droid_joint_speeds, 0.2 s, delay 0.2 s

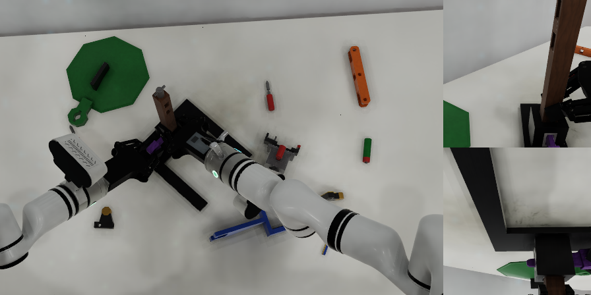R joints 38 118 -143 -53 -43 10 -90, 457 61 73, 64 58 -50, -67 75 0, 20. L joints -32 -101 155 37 -14 33 -42, 426 103 33, 54 -61 -58, -75 -67 0, 22. Camera 111 -3 1038, 29 -3 -96, -9 -100 0

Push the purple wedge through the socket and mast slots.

[0.00, 0.00, -0.01, -0.01, 0.01, 0.02, 0.00, 1.00, 0.08, 0.02, 0.00, 0.00, 0.01, 0.06, 0.04, 0.71]
